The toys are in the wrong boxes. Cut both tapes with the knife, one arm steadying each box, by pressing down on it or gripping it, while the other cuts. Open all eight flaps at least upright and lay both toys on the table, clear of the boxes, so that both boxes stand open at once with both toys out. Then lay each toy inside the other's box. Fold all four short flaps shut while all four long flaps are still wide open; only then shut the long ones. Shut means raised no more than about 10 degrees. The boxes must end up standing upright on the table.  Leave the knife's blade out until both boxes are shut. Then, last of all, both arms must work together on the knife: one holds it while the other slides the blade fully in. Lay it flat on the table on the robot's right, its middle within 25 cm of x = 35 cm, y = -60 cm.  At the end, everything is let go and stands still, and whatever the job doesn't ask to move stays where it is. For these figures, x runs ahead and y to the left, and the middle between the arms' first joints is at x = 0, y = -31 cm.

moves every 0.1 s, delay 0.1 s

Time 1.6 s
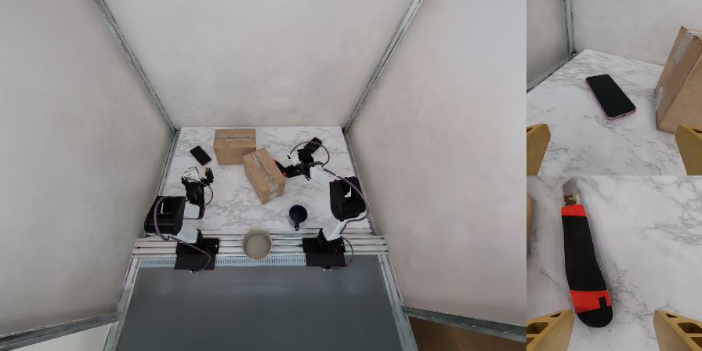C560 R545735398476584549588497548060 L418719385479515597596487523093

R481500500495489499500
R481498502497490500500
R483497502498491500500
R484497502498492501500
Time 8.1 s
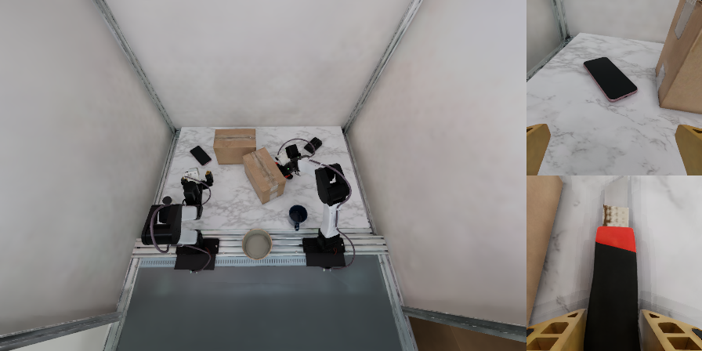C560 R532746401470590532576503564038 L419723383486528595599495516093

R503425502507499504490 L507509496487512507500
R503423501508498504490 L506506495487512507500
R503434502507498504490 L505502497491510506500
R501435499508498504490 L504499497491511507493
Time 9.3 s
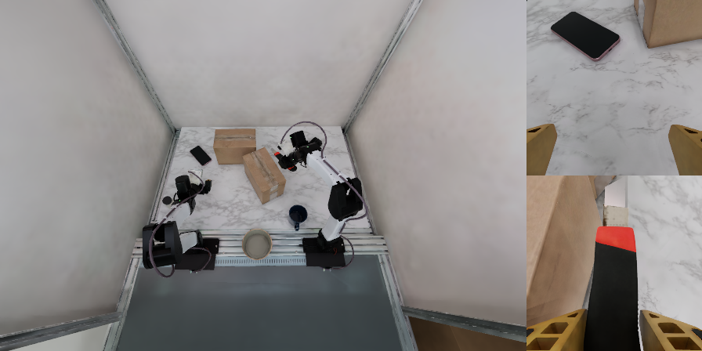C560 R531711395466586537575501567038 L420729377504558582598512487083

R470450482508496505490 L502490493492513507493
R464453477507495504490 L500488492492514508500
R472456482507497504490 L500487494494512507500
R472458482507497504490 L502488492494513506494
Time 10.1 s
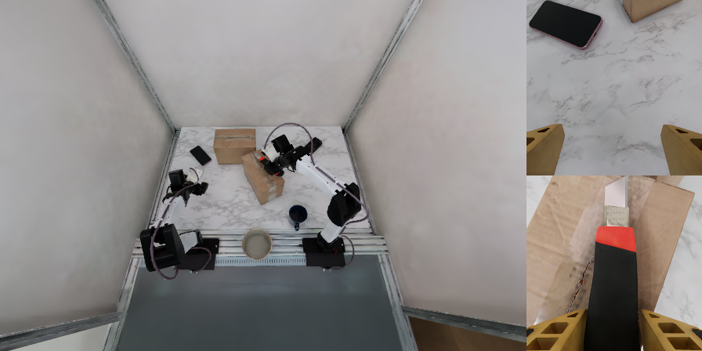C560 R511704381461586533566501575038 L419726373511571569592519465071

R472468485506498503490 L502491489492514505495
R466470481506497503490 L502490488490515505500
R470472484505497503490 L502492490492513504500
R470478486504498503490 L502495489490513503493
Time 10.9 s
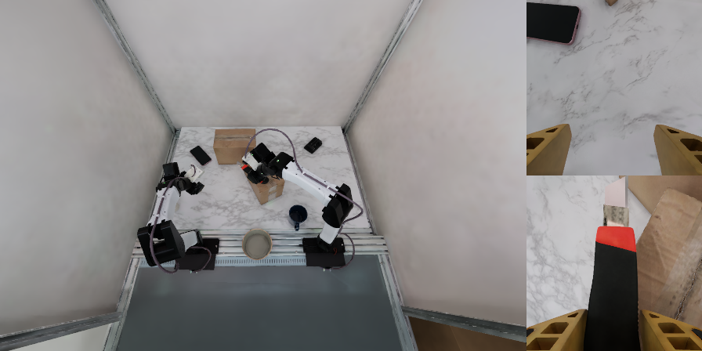C560 R491700367458586529558500582038 L418722370516582555580522444061

R469488488504498502490 L500495485489513503500
R463491485504497502490 L499494485488514504500
R469489489504497503490 L500494487490511503500
R470494493505497505490 L499495484489511504500
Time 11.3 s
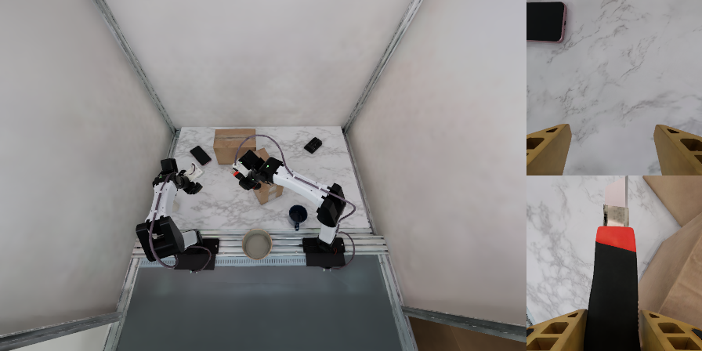C560 R482703360459587526554500584038 L418720368518587546572520434061

R467496498506497508490 L498496483488512504500
R459501499507495510490 L495494483486513506500
R464500500507496509490 L496496484488510505500
R468509500506495508490 L495496483488510505500
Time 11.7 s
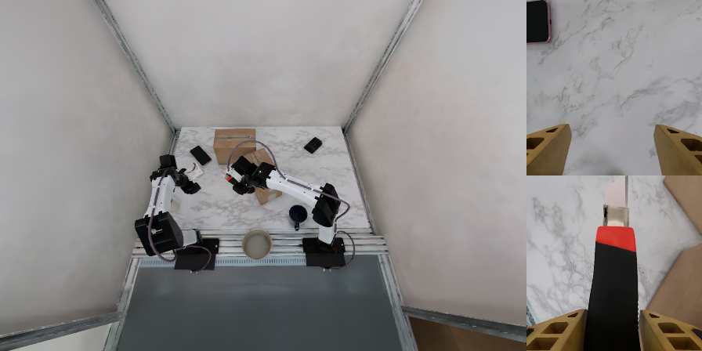C560 R474707357456587525550500587038 L417718366519591537564517425061

R471515500506494508490 L495497481487511505500
R470522499506493508490 L494495481485512506500
R472515499506493507490 L495496482488510505500
R473515499506492507490 L495495480487510505500
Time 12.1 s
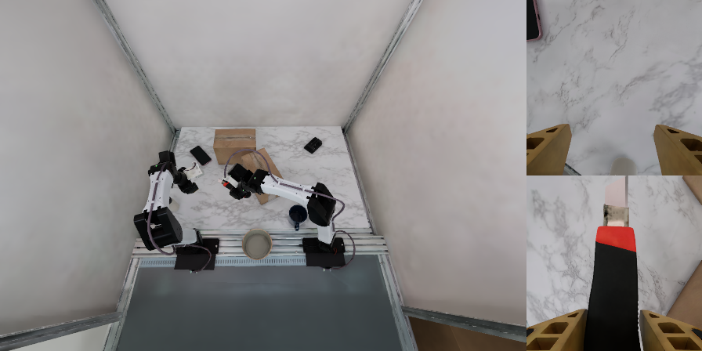C560 R470718355456586524547500588038 L415717365517594529557515419061

R473515499506490508490 L496496479486511505500
R474522497505489507490 L494494480484512506500
R476518496504490506490 L496495481486511505500
R478519494503490505490 L495495482487511506500
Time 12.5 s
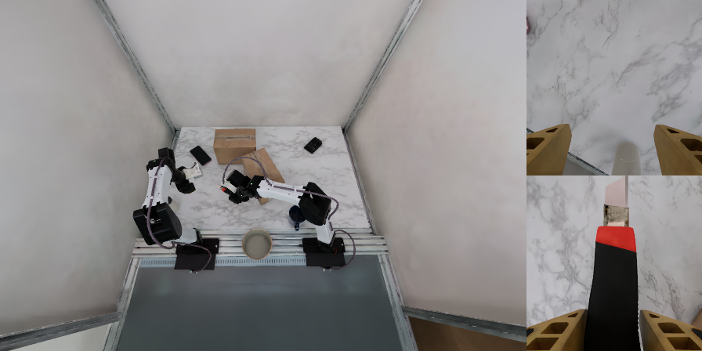C560 R467729354455587522542499591038 L413716363514597520549510414061

R479517493503490506490 L495495483487511506500
R480518493503490505490 L495494486488511506500
R482517494502490505490 L497495487488510505500
R484512496502492505490 L500496486490508504500
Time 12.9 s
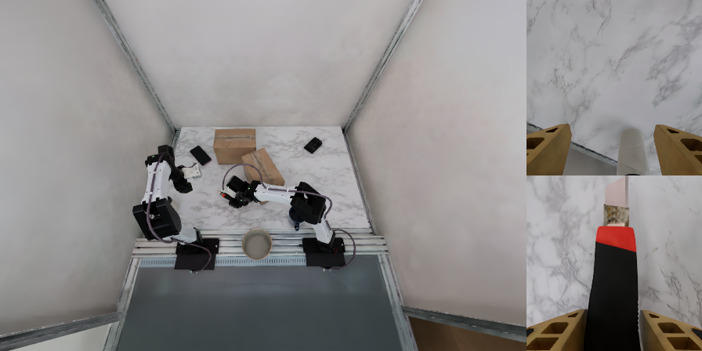C560 R466739351456588518537499593038 L411715363509599512542507410061

R486507497502494505490 L501497486491505502500
R486503499503495505490 L502497486493504501500
R486501499503495505490 L502497487493503500500
R487501499502495505490 L503497488494503500500
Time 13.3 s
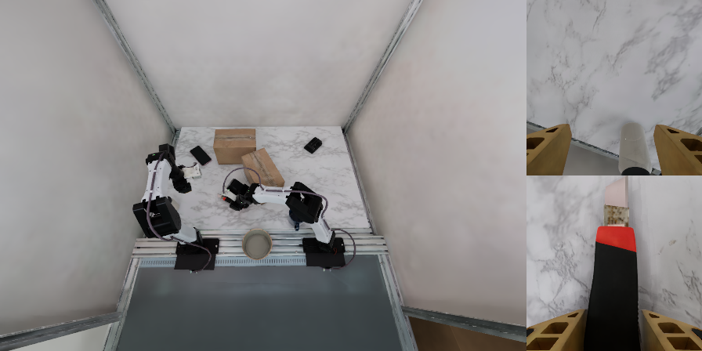C560 R466745350456588517535500594038 L410715362508599509539506408061

R488499499502495505490 L503498489494503500500
R487499499502495505490 L503499491495502500500
R487499500503496505490 L502500494497501500500
R487500500503496505490 L501500496
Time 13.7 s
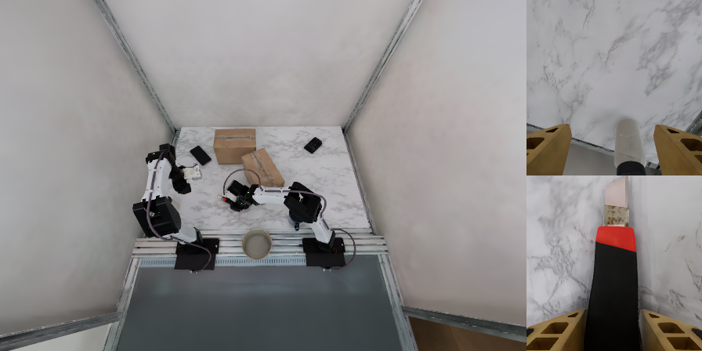C560 R466747350456588516534500594038 L411714360507600505537502407061

R488499500502496505490
R489499499502496504490
R490499499502496503490
R491499498501496503490
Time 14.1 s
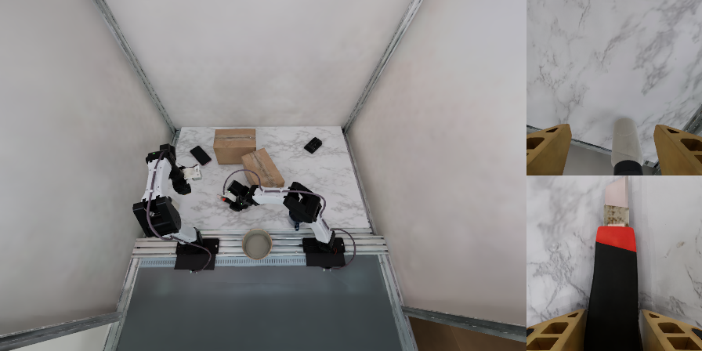C560 R465748350454587517534499594038 L411714359508600504537501407061

R492499498501496502490
R492499498501496502490
R493499498501496502490
R494499498501497502490
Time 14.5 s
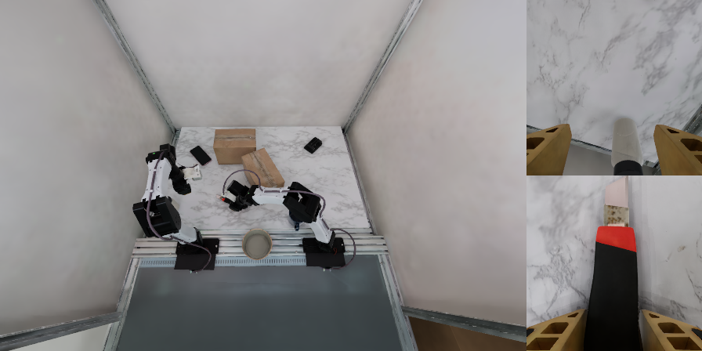C560 R464748350453587517533499594038 L411714359508600504537501407061

R496499498
R497499499
hold
hold
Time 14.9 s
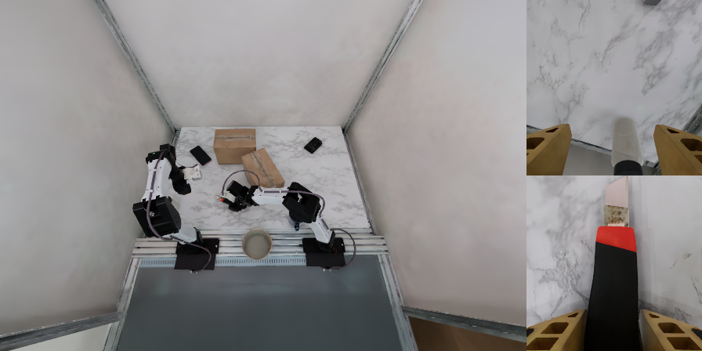C560 R463748350452586517531499595038 L411714359508600504537501407061

hold
R500499500500501500522
R500499500500500500522
R500499500500500500520
hold
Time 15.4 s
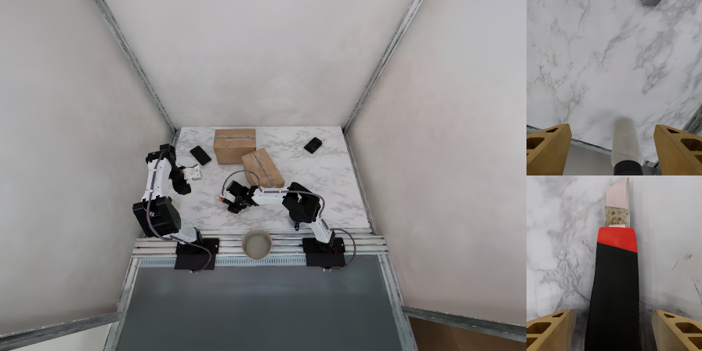C560 R463748350452586516531499595057 L411714359508600504537501407061

hold
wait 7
R507486498
R513472496499501499500
R513473496
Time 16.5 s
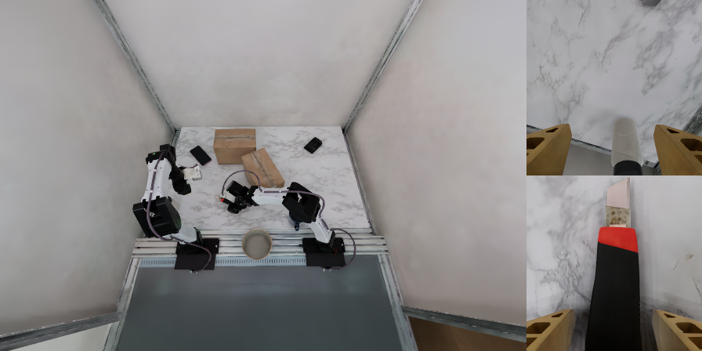C560 R463748350452586516530499595058 L411714359507600504537501407061

R516460495500499499500
R517450495501498500500
R517451496
R516446498503496502492
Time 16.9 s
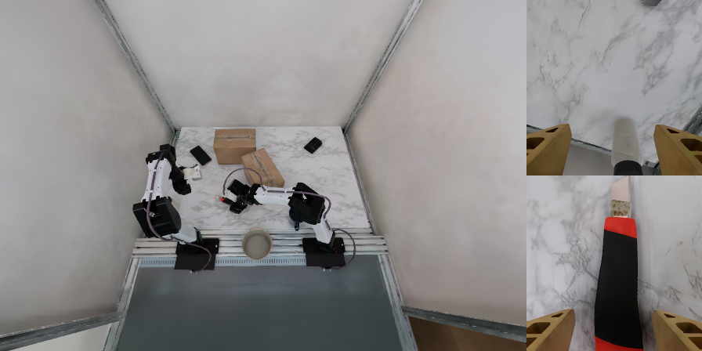C560 R467741348455588515529499596058 L411714359507600504537501407061

R514443499503494503492
R514440500504493504495
R514436502505492506484 L514505498499506500500
R518435506506492508484 L528510496499511500500
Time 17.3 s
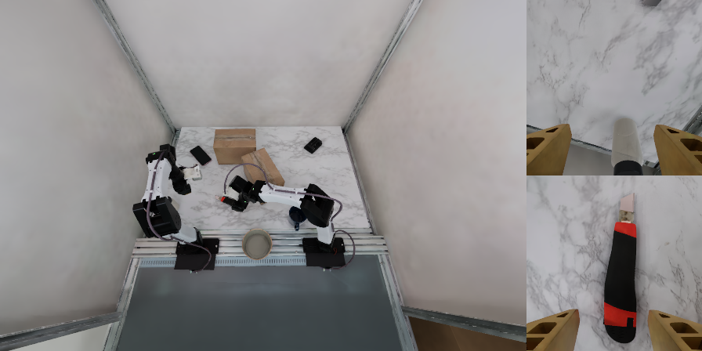C560 R470729345453587513523497597048 L411714359507600504536501407061

R521437509506492508491 L539513494499515500500
R516451508505495506500 L527509497500510500500
R519456507504493507480 L525508498501509500500
R524458506504492508480 L528510498502509500500
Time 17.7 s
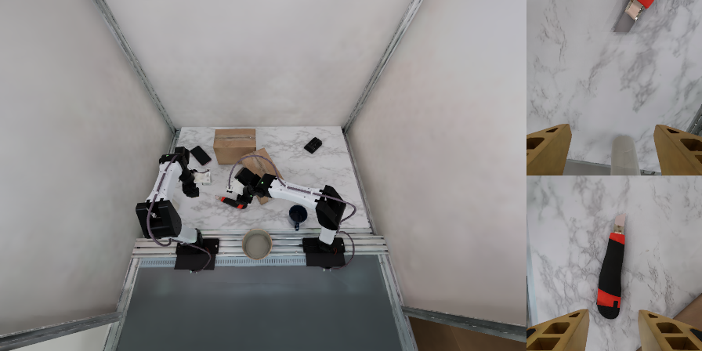C560 R474716347448584514517494598031 L422718357508600501521499402061

R532454507504491509489 L537513495501513499500
R527462504503493507500 L527509498501509499500
R531471501502492506489 L526509500501508499500
R535481501501491505489 L530510500502509499500
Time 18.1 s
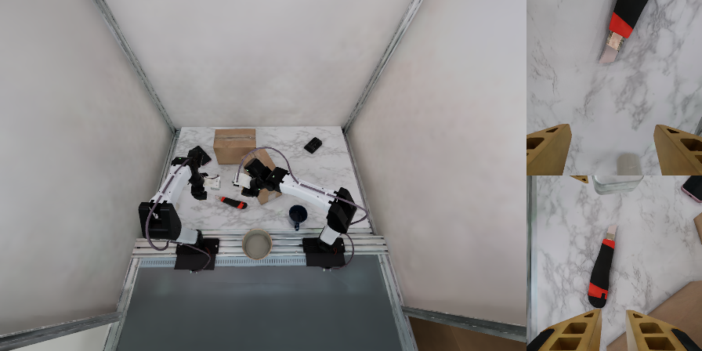C560 R480705350440579514511491599013 L432721355508600500507499400061

R543482504501491506500 L540514496501513499500
R534481502502493505500 L529510498501509499500
R533481499503492507500 L527510499501507499500
R535485499503491507500 L530512499501508499500
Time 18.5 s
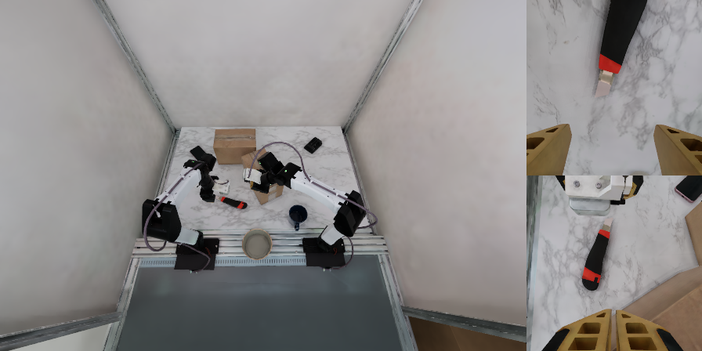C560 R490701354437577511506491599002 L443725353508600500493500400061

R542488500503490508500 L539516496501512499500
R534488502503493507500 L529514497500509499500
R533489499504493507500 L528516496499508499500
R533491498504493507500 L529518495498508500500
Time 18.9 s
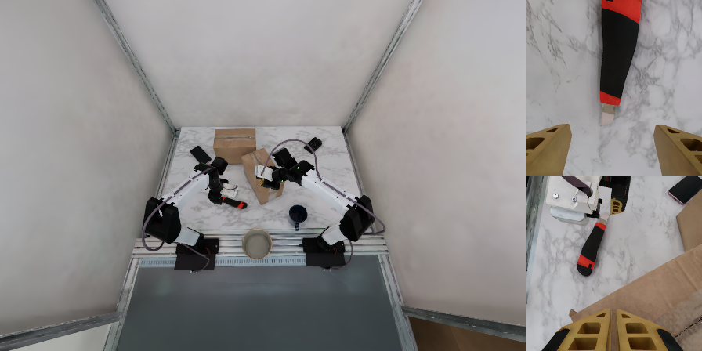C560 R501700357433573510502488599002 L453727352509600502479504402061

R538493499503493507500 L534520492497511501500
R534491500503495507500 L528518493497509501500
R526494497501496505500 L515514498497503501500
R521496494500498504500 L505510501
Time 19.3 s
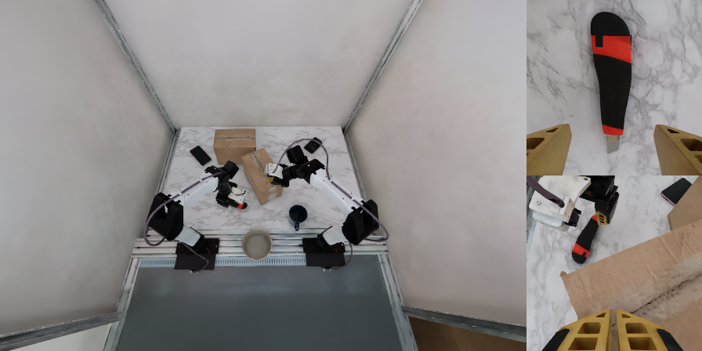C560 R511699360429570510500485599002 L463730349509600500467503406061

R520498494499500503500 L501508501497498501500
R519498495498501503500 L501508500497499501500
R516497494498501503500 L500507500497499501500
R514496494498501503500 L500507500497499501500
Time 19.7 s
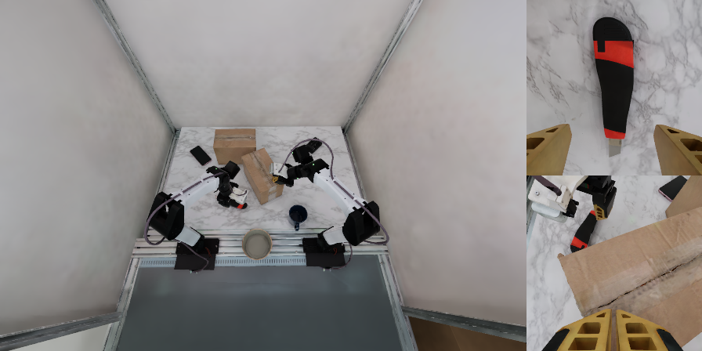C560 R516700362429569511501486599002 L463731349509600500467503406061

R513497493498501503500 L500506500
R514497494498501503500 L501503501
R514497494499502503500
R511496493
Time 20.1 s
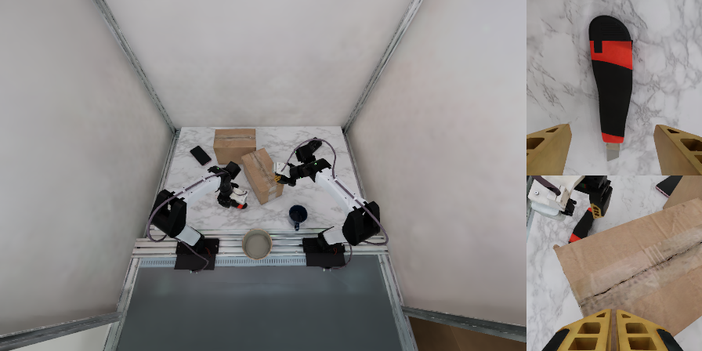C560 R518701363428569511503487599002 L463733349508600498467501405061

R508495492
R505493492
R505493493
R505493493
R505493493
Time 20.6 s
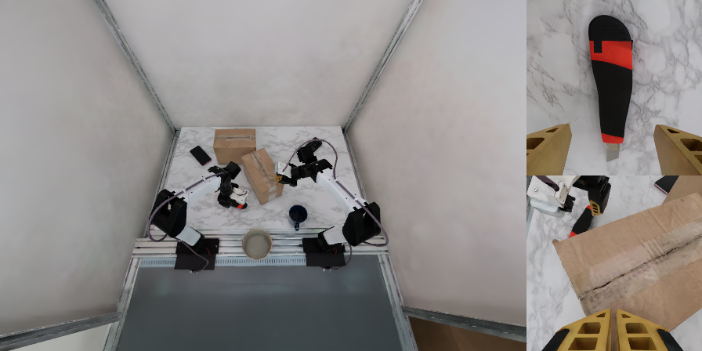C560 R520701363428569512504487599002 L463733349507600498468500405061

R504495493
R503497494
R501501497
R501502499
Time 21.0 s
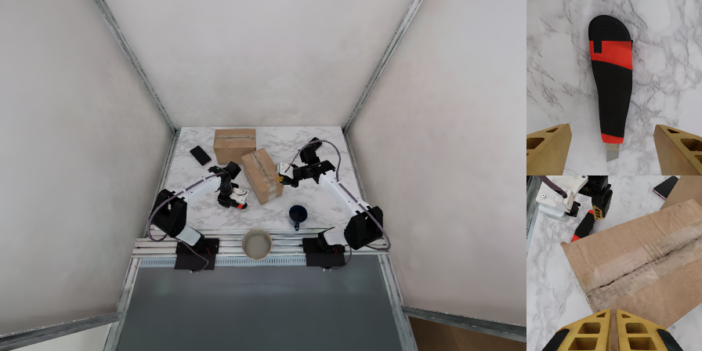C560 R521699361427567512504487599002 L463733349507600498468500405061

hold
hold
hold
hold
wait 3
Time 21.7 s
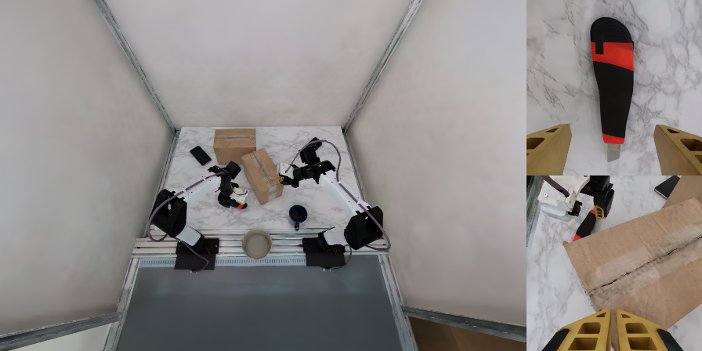C560 R521700361427567512504487599002 L464733349508600498468501405061

L501510500501501499500
L503520500
L502520499
L499526494
L498525492498502501500
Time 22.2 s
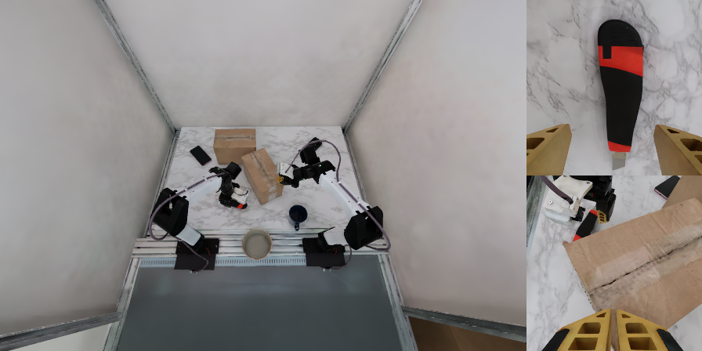C560 R521700361427567512504487599002 L465736351509600500468503405061

L498523492
L499522493
L499519493
L499518493
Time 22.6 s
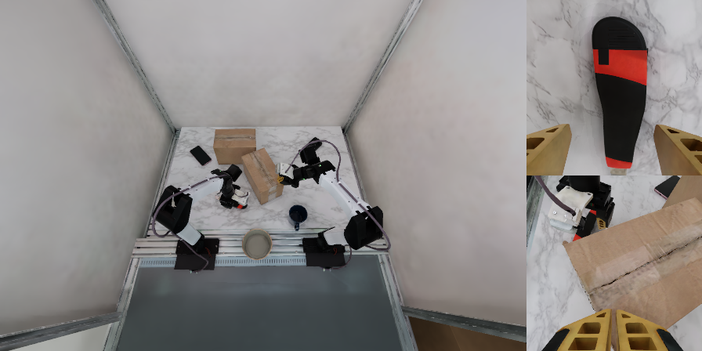C560 R521700361427567512504487599002 L465741351509600499468502405061

L499515492
L499515491
L498515491
L498517490
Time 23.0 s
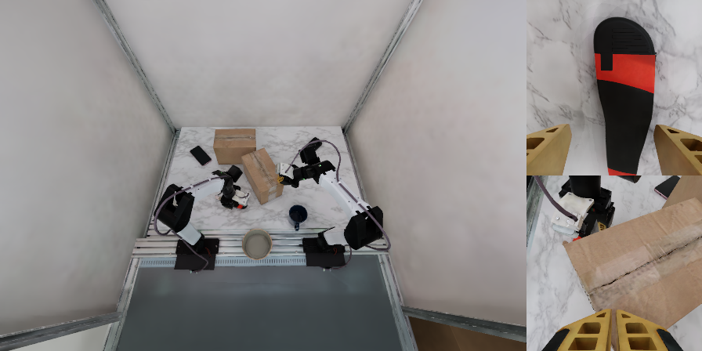C560 R521700361427567512504487599002 L465743351510600500468503405061

L498517490
L498514490
L497511490
L497509491
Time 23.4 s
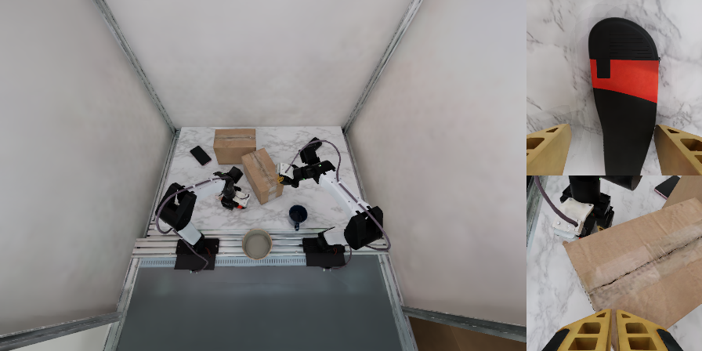C560 R521700361427567512504487599002 L466746351510600500467503406061

L496508490
L496508489498501502500
L496508489498501502500
L497507491498501502460
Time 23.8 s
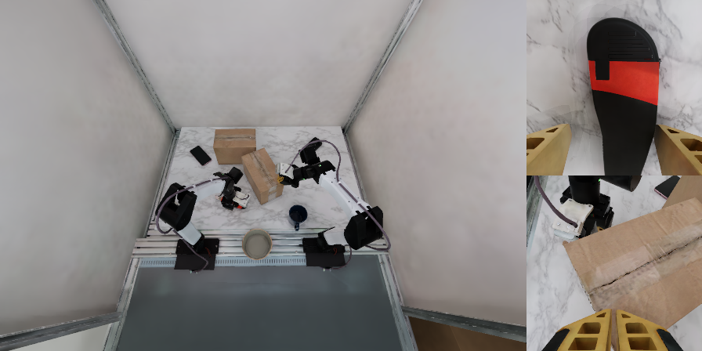C560 R521700361427567512504487599002 L466746350510600499467502406061

L498503496499501501460
L499501499500500500460
L499501500500500500464
L499501500500500500464
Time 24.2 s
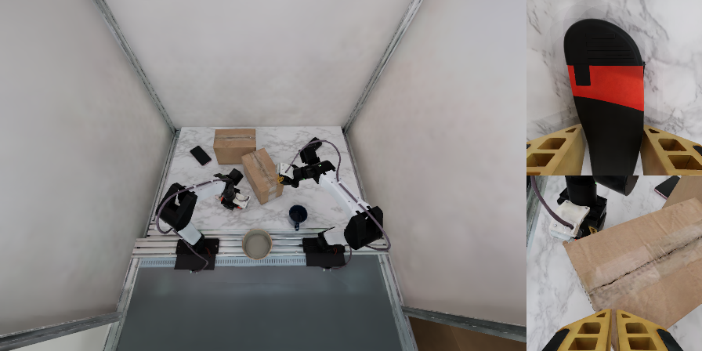C560 R521700361427567512504487599002 L465747349509600498466501406037

L499501500500500500464
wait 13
L498489497
L497476496499500501490
L500463498498496497490
L504449501497492492490
L510437509499487485490
